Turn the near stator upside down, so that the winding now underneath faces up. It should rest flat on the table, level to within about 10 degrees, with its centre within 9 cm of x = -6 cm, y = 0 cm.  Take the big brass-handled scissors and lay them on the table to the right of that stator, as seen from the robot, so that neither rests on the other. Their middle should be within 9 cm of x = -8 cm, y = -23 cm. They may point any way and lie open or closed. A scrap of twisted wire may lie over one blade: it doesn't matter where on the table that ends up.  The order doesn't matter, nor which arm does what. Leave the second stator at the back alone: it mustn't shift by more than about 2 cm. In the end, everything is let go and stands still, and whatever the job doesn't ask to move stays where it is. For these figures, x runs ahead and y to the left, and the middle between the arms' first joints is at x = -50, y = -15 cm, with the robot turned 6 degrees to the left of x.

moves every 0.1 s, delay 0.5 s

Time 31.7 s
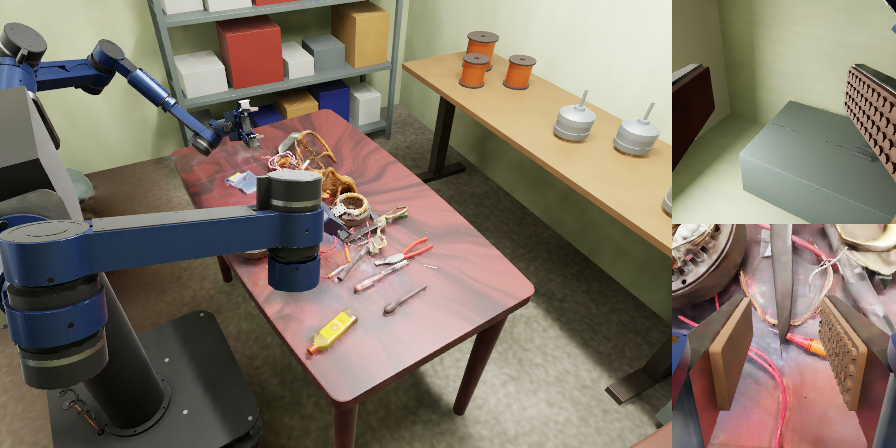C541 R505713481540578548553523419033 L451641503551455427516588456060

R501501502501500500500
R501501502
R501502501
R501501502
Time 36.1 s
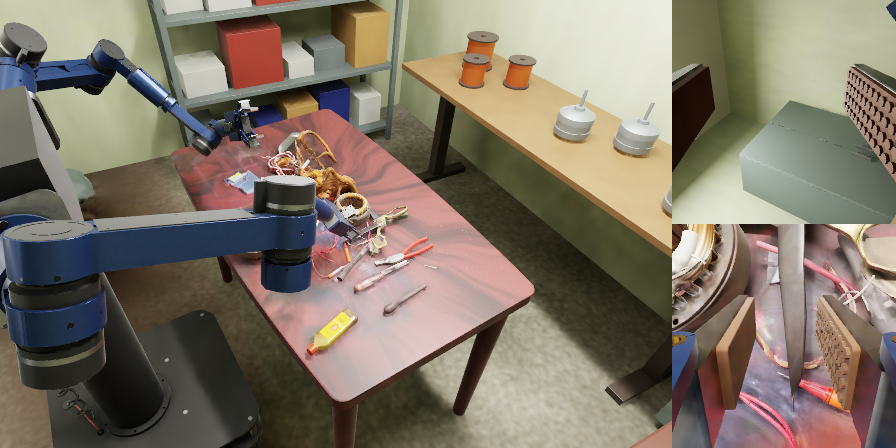C541 R512718488540575553552528420029 L451641503551455427516588456060

R501502501
R500502500
R501502500
R502502501
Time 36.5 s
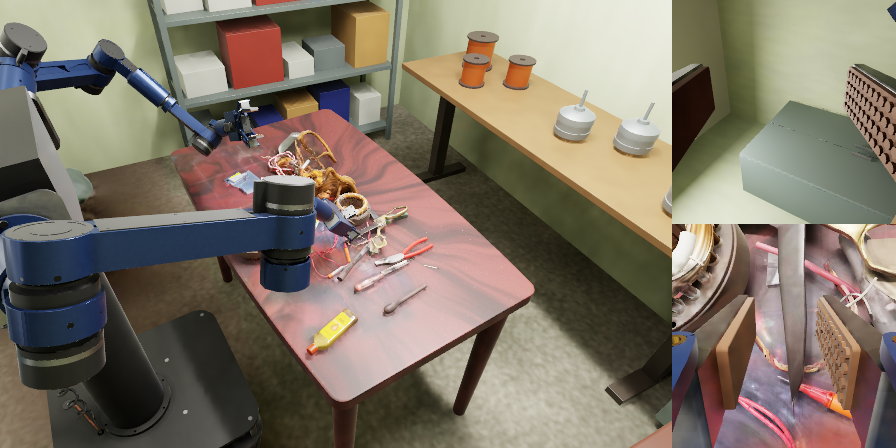C541 R512718488540575553553528420029 L451641503551455427516588456060

R501502501
R500500500
R500500500
R501500500
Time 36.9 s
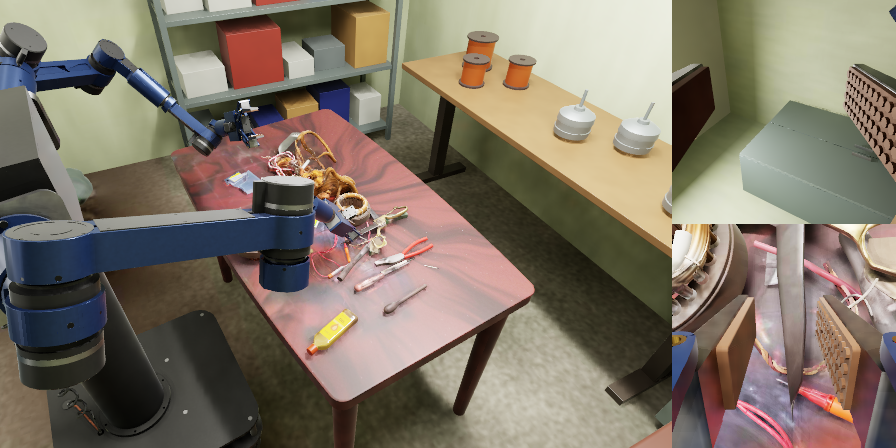C541 R512719488540575553552528420029 L451641503551455427516588456060

R500498499
R499498499
hold
hold
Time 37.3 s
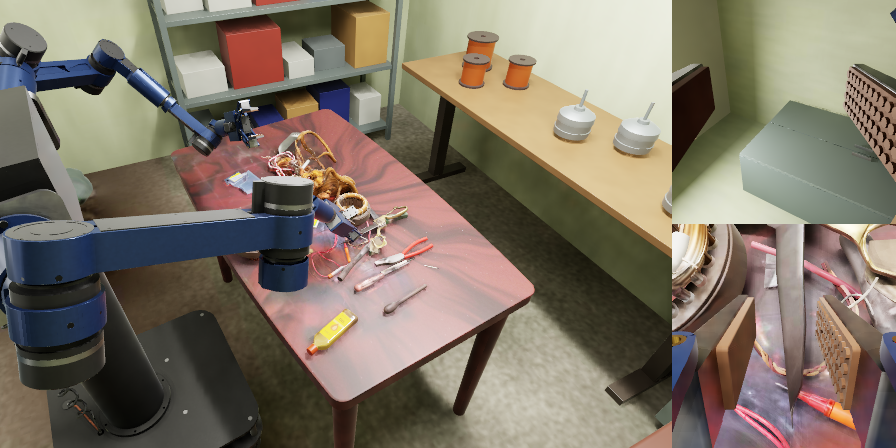C541 R513719489540575553553528420029 L451641503551455427516588456060

hold
R501500500501500501494
R501500501502500501494
R502500502502500501500
R502500502501500502500
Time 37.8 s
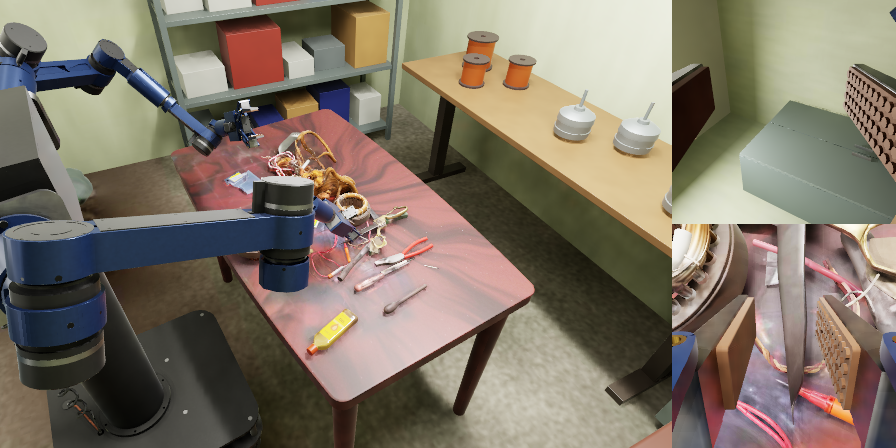C541 R512719489540575553553528420029 L451641503551455427516588456060

hold
R502500501501500501500
R502501502
R502501501501500501500
R502500501
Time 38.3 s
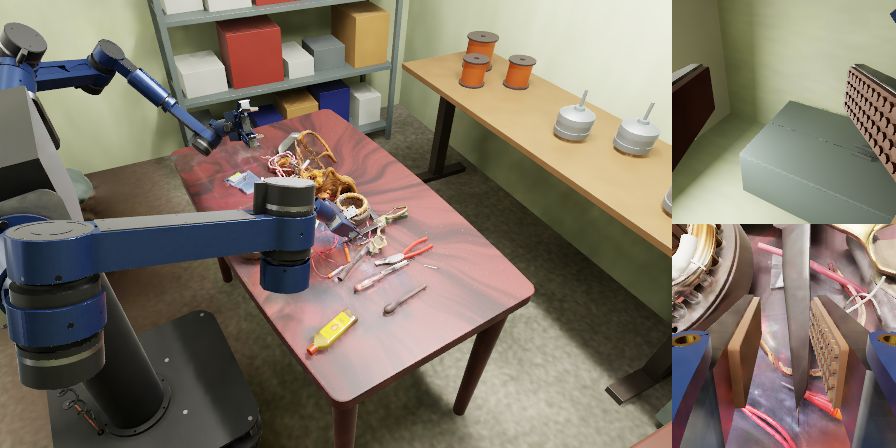C541 R513719489538575555552531421024 L451641503551455427516588456060

R501501502501499501500
R501501502
R502501501
R502501501
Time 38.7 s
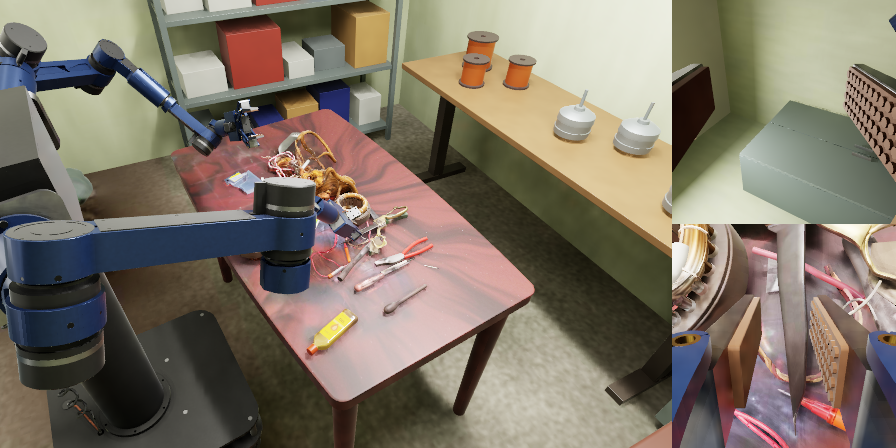C541 R514719490537575555551533421024 L451641503551455427516588456060

hold
R501501501
R501502501
R501502501
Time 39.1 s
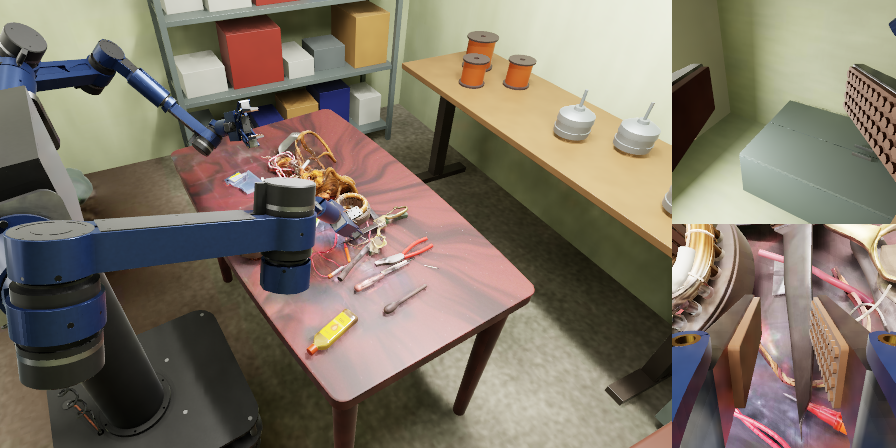C541 R514719490536574557552535422024 L451641503551455427516588456060

R501501501
R502501502
R501502502
R501501501
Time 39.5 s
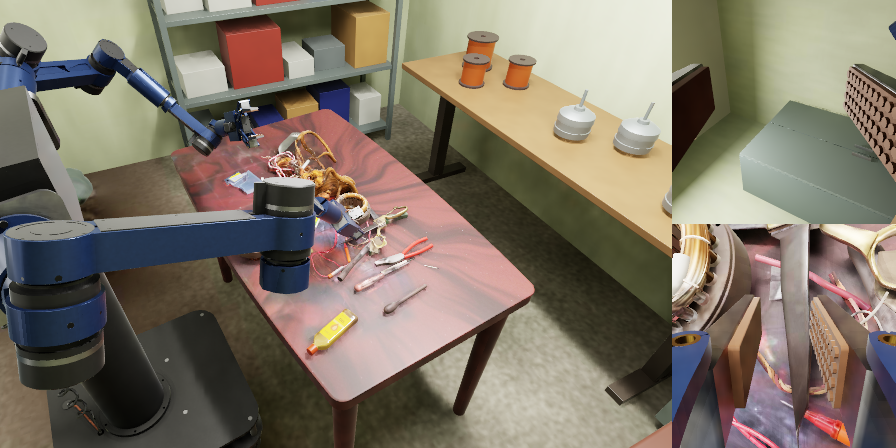C541 R515720491536574557552535422024 L451641503551455427516588456060

R501501500
R501502500
R501502501
R501502501
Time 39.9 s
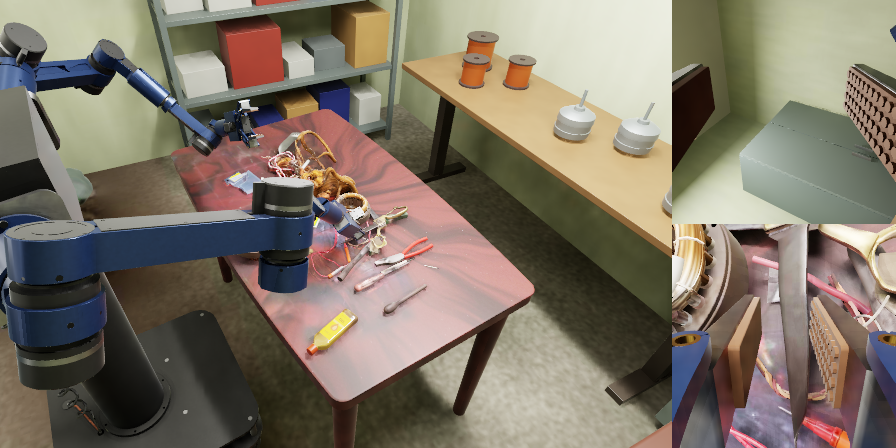C541 R516720491536574557552535422024 L451641503551455427516588456060

R501502501
R500502501
R501502501
R501502501
